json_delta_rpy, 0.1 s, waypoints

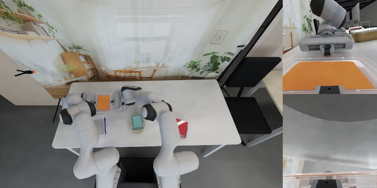R 590 267 36, -7 95 -31, -99 -11 -12, 0. L 568 432 51, 11 -96 -27, -99 -7 -16, 0. Camera -148 -40 1255, 57 2 -82, 2 -100 -1

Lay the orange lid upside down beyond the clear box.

{"right": {"position": {"x": -0.6, "y": 19.8, "z": -4.0}, "rotation": {"roll": -1.1, "pitch": 0.2, "yaw": 0.9}}, "left": {"position": {"x": 5.6, "y": -6.4, "z": -17.0}, "rotation": {"roll": 2.0, "pitch": 2.4, "yaw": -0.5}}}
